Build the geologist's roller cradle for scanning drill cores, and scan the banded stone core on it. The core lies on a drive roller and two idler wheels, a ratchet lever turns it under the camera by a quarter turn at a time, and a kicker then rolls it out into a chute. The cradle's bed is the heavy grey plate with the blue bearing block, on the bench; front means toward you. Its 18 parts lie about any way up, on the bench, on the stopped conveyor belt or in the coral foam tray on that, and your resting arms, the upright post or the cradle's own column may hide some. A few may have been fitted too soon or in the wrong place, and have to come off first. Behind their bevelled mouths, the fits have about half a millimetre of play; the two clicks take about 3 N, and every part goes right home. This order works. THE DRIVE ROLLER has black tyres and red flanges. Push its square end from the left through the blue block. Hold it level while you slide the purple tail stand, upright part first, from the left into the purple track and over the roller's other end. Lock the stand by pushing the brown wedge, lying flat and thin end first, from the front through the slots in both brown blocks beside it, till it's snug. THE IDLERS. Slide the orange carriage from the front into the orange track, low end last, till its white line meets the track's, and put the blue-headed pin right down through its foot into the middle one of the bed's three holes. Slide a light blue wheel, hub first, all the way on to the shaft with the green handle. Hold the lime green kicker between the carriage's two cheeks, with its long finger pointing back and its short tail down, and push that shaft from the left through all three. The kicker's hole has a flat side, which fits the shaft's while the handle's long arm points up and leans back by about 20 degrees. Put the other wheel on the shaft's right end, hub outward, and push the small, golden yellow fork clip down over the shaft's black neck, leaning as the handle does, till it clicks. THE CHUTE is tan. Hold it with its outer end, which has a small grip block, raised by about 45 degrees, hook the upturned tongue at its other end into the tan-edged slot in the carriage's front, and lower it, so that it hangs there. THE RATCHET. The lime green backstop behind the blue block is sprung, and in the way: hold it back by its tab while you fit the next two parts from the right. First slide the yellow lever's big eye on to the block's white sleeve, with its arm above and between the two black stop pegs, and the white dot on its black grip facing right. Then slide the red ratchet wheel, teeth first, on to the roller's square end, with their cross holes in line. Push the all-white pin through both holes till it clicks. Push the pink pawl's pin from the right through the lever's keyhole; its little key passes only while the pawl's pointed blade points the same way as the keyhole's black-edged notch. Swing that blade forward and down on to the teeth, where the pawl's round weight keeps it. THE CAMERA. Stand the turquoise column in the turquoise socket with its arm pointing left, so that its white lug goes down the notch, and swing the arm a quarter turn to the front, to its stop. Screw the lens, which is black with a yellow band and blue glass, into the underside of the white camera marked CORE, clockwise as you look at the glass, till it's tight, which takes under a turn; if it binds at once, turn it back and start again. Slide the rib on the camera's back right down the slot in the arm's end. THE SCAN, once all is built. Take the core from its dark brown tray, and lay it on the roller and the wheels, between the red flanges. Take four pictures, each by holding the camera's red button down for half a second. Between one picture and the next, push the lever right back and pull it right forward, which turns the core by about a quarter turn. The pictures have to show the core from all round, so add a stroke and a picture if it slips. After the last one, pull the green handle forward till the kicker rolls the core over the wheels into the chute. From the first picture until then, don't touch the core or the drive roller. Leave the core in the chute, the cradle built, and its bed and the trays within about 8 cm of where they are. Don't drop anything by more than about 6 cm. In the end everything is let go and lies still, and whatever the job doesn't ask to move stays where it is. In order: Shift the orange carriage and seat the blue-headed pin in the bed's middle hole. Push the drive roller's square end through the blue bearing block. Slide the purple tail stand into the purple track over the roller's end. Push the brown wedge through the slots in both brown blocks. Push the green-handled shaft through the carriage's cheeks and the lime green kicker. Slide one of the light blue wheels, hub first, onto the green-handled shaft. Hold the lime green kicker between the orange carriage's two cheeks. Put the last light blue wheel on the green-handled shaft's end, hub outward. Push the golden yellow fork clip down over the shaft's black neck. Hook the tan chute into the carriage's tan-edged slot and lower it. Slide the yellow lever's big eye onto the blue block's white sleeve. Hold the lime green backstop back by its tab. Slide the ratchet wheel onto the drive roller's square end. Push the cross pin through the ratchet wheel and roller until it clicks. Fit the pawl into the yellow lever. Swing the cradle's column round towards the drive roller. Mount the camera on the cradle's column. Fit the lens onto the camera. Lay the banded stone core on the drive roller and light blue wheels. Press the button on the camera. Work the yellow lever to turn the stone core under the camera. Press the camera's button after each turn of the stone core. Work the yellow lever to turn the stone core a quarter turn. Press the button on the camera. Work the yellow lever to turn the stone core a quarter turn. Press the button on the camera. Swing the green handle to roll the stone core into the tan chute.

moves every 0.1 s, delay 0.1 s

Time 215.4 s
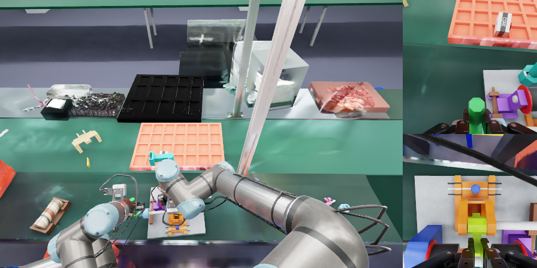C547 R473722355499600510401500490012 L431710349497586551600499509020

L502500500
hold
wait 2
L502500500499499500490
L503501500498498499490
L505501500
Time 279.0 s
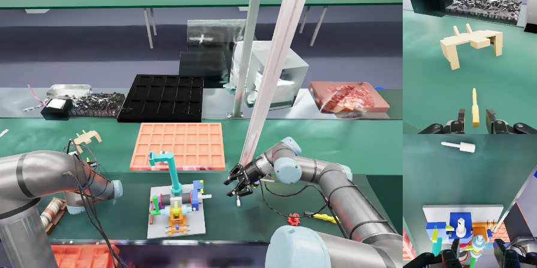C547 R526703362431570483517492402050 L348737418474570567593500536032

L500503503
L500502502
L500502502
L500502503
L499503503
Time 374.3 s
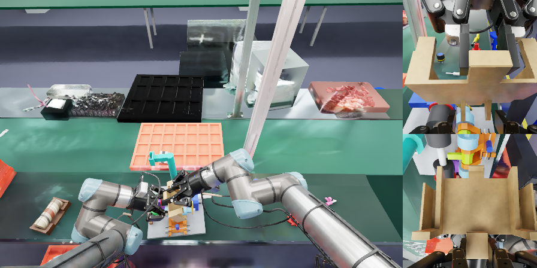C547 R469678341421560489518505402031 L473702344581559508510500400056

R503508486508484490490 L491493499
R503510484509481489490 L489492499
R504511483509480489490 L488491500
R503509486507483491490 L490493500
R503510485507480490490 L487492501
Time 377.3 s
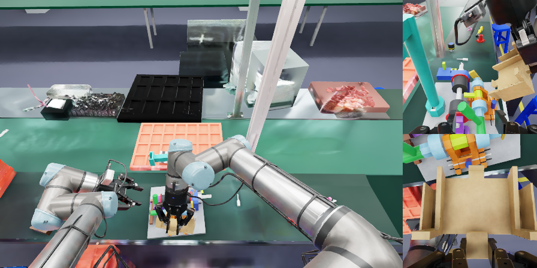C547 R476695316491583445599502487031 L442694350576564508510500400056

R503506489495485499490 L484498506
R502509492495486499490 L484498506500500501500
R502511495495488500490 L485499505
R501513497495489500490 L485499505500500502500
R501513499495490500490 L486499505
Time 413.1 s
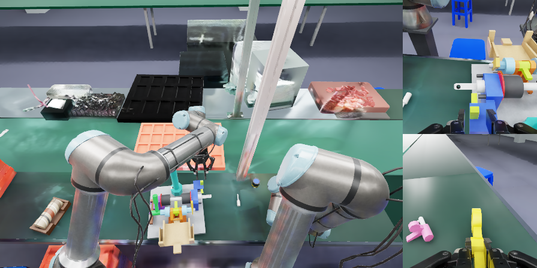C547 R641741349580557479475500403019 L501716383506573432401499490033

L500504496
L500503496
L500503496
L500503497
L500502497
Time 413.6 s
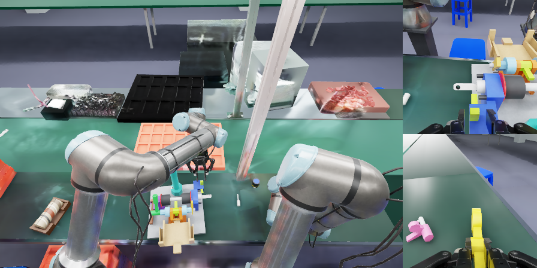C547 R641741349580557479475500403019 L501718382506573432401499490033

L500502497
L500502497
L500502497
L500502497
L500502497
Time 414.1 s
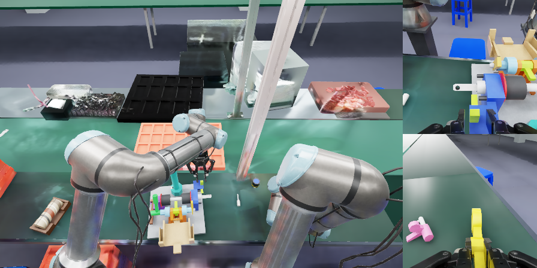C547 R641741349580557479475500403019 L501718381506573432401499490033

L501502497
L501502497
L501502498
L500501498
L500500499500501499468
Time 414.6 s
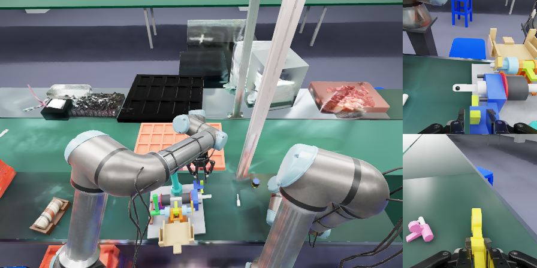C547 R641741349580557479475500403019 L501719380506573432401499490033

L500500499500501499468
L500500500500501499468
hold
L500500500500500500482
L499500500500500500486
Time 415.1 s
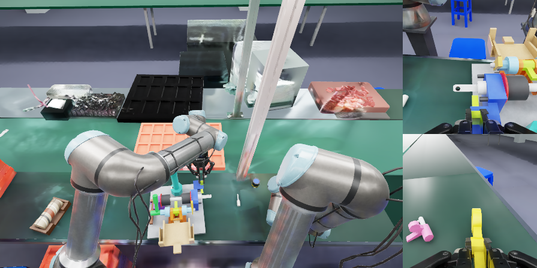C547 R641741349580557479475500403019 L501719380506573432400500491014

L499500500500500501486
L499500500500500501486
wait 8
R500494500
R500488500
R500482500
R500478500
R500481500 L499500501
R496482500499499501490
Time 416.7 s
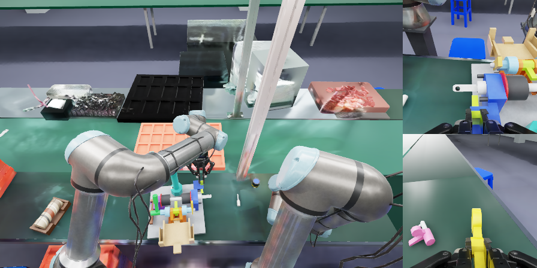C547 R641737349580557479475500403019 L501719380506573432400500491014

R492483501498498502490
R488482501497497504490
R485482502497496504490
R483481502497495505490
R486485502497496504490
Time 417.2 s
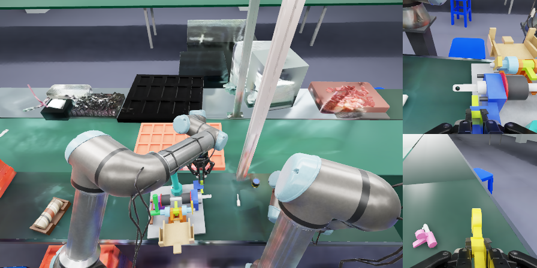C547 R639731349578559479477497403019 L501719380506573432400500491014

R484489502497495505490 L499500501
R481492502496494505490
R479494502496493506490
R476495502495493506490 L499500502
R475495502495492507490
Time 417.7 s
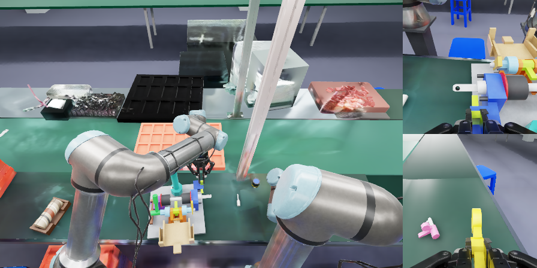C547 R633728350576562482484491402019 L501719380506573432400499491014

R475495503495492507490
R475495503495492507490
R475496503495492507490
R475496503495492506490
R475496503495492506490
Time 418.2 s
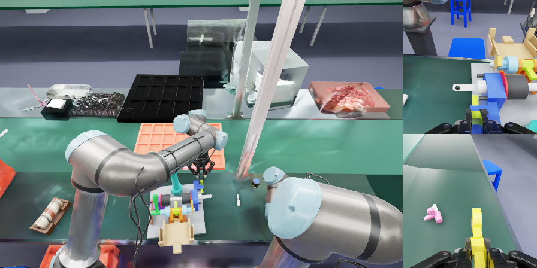C547 R626727350573566484492485401019 L501719381506573432400499491014

R475495503495491506490
R475495503495491506490 L499500502
R475495503495491506490
R475496503495491506490
R475496504495491506490
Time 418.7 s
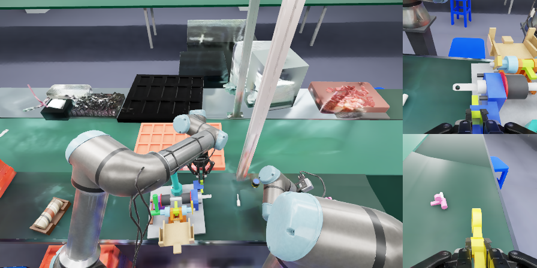C547 R618726351570570487502479402019 L501719381506573432400499491014

R474496504496491506490
R474495504496491507490
R475495503496491506490
R475495503496491506490 L499500502
R475495503496491506490
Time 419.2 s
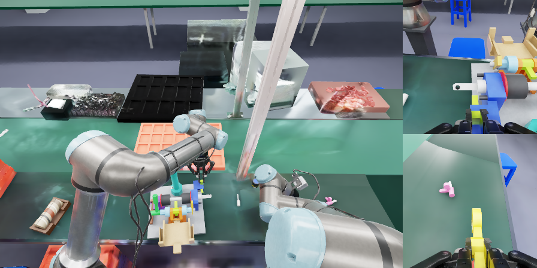C547 R611725352567573489512475404019 L501719381506573432400499491014

R475496503496491506490
R475496503496491506490
R474496503496490506490
R475496503496491506490
R475495503496490506490
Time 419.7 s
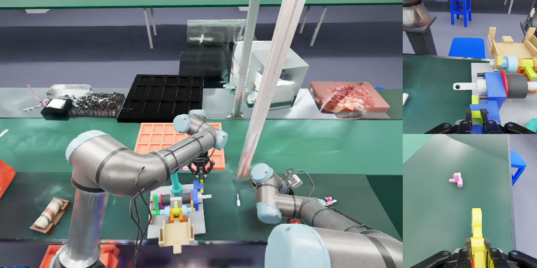C547 R603723352563577492523472407019 L501719381506573432400499491014

R475495504496490506490 L499500502
R475495504496490506490
R474495504497490506490
R474496503497490506490
R476496503497490505490
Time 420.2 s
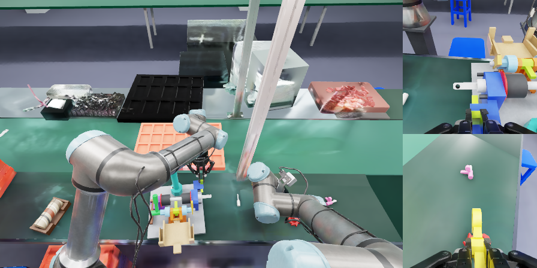C547 R597722353560580495533470411019 L501719381506573432400499491014

R476496503497490505490
R476496503497490505490
R475496503497490505490 L499500502
R474496503497490506490
R474496503497489506490
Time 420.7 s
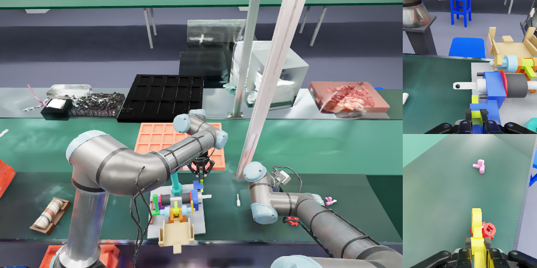C547 R589721353555583498545468416019 L501719381506573432400499491014

R476496503498490505490
R476496503498490505490
R476496503498490505490
R476496503498489506490
R475496503498489506490 L499500502
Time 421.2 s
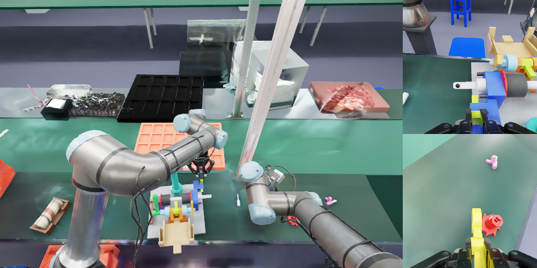C547 R582720354551586502555469422019 L501719382506573432400499491014

R475496503498489506490
R477496502498490505490
R477496502498490505490
R477496502498490505490
R476496502499489505490
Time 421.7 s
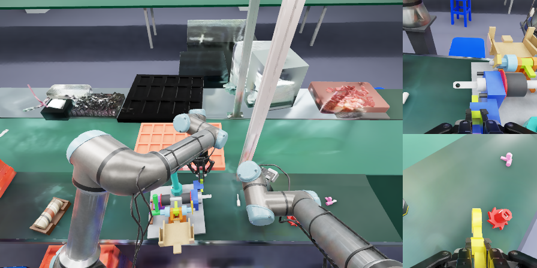C547 R575719354546589505564470429018 L501719382506573432400499491014

R475496503499489505490
R474496503499488505490 L499500502
R477496502499490505490
R477496502499490505490
R477496502499489505490
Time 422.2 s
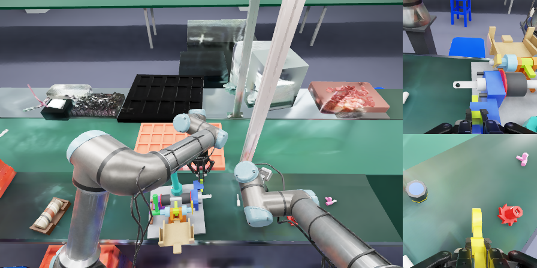C547 R568718355540591508573473437018 L501719382506573432400499491014

R476496502499489505490
R475496503499488505490
R475496503500488505490
R479497502500490504490
R479497502500490504490 L499500502
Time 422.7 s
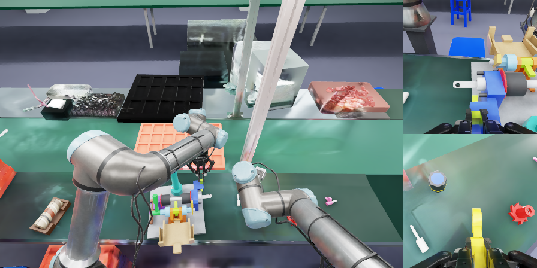C547 R562717355535593511581476446018 L501719382506573432400499491014

R478497502500489505490
R476497503500489505490
R475496503501488505490
R474496503501488505490
R479497502501490504490
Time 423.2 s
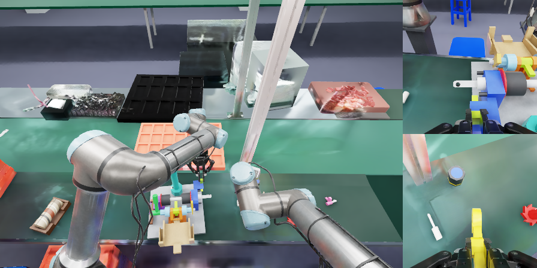C547 R555717356529594514587480455018 L501719382506573432400499491014

R479497502501490504490
R479497502501489504490 L499500502
R477497502501488505490
R476497502501488505490
R475497502501487505490
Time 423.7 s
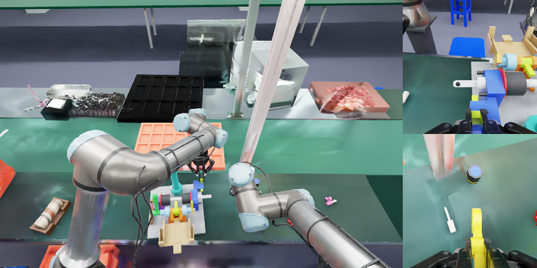C547 R549716356523596518592484465018 L501719383506573432400499491014

R474497501502487505490
R474497501502487505490
R474497501502487505490 L499500502
R474497501503487505490
R474497501503487505490
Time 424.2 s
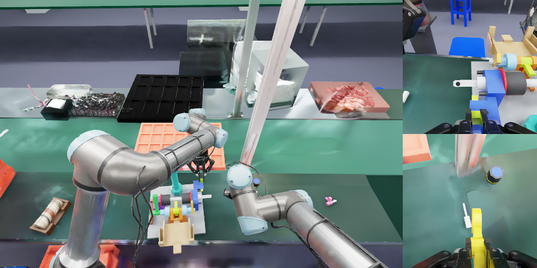C547 R542715357516596522597490477018 L501719383506573432400499491014

R474497502503487504490
R473497502503487504490
R473497502503487504490 L499500502
R473498501503487504490
R474498501503487504490
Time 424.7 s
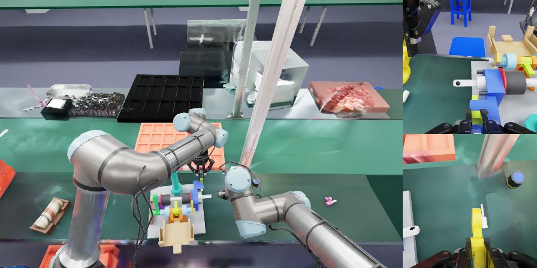C547 R533714357507596527600495491018 L501719383506573432400499491014

R475500501503487504490
R476501500503488503490
R477502500503490503490 L499500501
R478503500502491502490 L499500501
R480503500502492502490 L499501502
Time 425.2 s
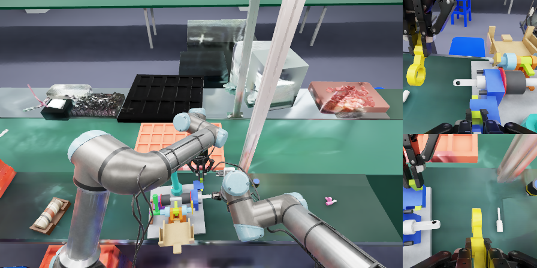C547 R527714358501595530600498502018 L501719383506573432400499491014

R482503500502493502490 L499501502
R484503500502494502490 L499500502
R486503499502495501490 L499500501
R488504499501496501490 L499500501
R489505499
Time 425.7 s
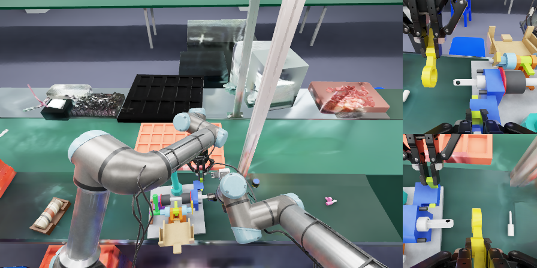C547 R522714358498595532600500508018 L501719383506573432400499491014

R491506499
R492506499 L499501501
R493506499
R494506498
R494505498 L499501501
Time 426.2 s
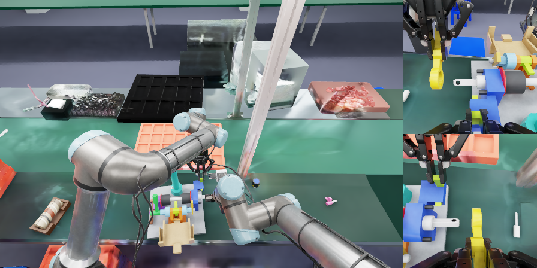C547 R520716358497595532600500510018 L501719383506573432400499491014

R495505498 L499500501
R495505499 L499500501
R496504499 L499501501
R496504499 L499501501
R496504499 L499501501
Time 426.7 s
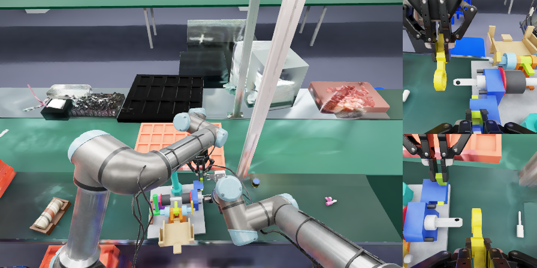C547 R518717357497595532600500510018 L501719384506573432400499491014

R496504499 L499501501
R496504499 L499501501
R496503499 L499500501
R496503499 L499501501
R496503499 L499501501
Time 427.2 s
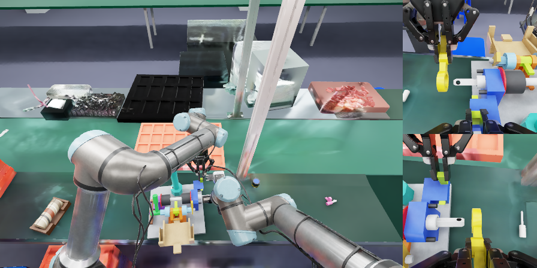C547 R517718357497595532600500510018 L501719384506573432400499491014

R496503499 L499501501
R497503499 L499501501
R497502499 L499501501
R498502499 L499501501
L499500501
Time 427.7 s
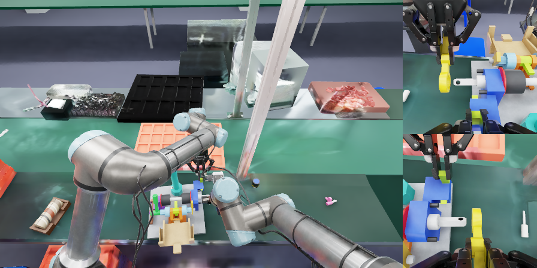C547 R517719357497595532600500510018 L501719384506573432400499491014

L499501501
hold
R497501498500499498490 L499501501
R495502497501499497490 L499501501
R491501497501499497490 L499500502
R487500498 L499501502
R489500500 L499501502
R488499500 L499501501
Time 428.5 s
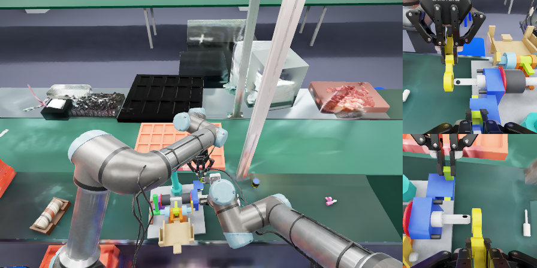C547 R514720356499594533599497511018 L501719384506573432400499491014

R488499501 L499501501
R488499501
R488499500
R489499500 L499500501
R489499500 L499500501
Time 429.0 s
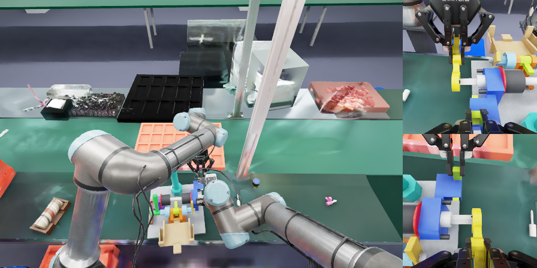C547 R511720356499594533599497511018 L501719384506573432400499491014

R490499500 L499500501
R491499500 L499501501
R492499500 L499501501
R493499500 L499501501
R493499501 L499501501
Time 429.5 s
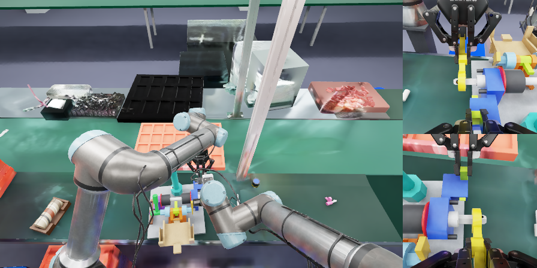C547 R508719355499594533599497511018 L501719384506573432400499491014

R494499501 L499501501
R494499501 L499501501
R495499501 L499500501
R496499500 L499501501
R496499500 L499501501
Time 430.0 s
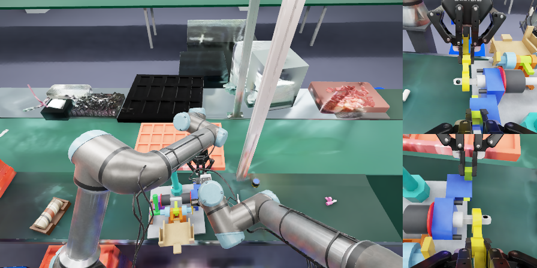C547 R506719355499594533599497511018 L501719384506573432400499491014

R496499500 L499501501
R496499501 L499501501
R496499501 L499501501
R495499501 L499501501
R495499501 L499500501
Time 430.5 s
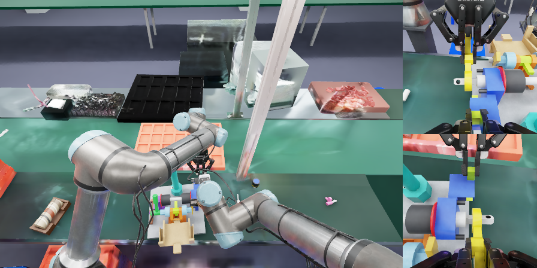C547 R505719355499594533599497511018 L501719384506573432400499491014

R495499500 L499500501
R496500500 L499500501
R497500500 L499501501
R498499501 L499501501
R498499501 L499501501
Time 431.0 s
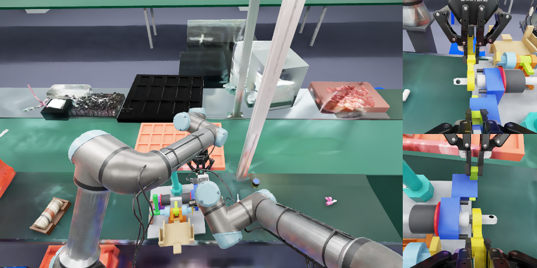C547 R504719355499594533599497511018 L501719384506573432400499491014

R499499501 L499501501
L499500501
L499501501
L499501501
R498500500
R496499500
R495499500
R495500500
R495500500
R495500500
